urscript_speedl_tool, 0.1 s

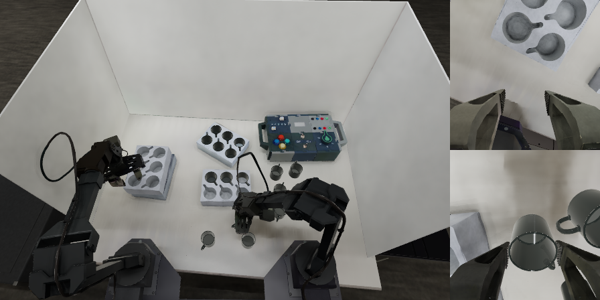R 45 979 282, -2 100 1, -11 1 -99, 50. L -348 788 365, 1 100 1, 92 -1 40, 46. Camera 1030, -2 85 53, 100 2 0

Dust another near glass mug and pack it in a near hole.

speedl(in_tool([-0.002, -0.001, -0.057, 0.00, 0.00, 0.00]), a=5) # right
rq_move(117) # right
speedl(in_tool([0.000, 0.000, 0.000, 0.00, 0.00, 0.00]), a=5) # left
rq_move(81) # left
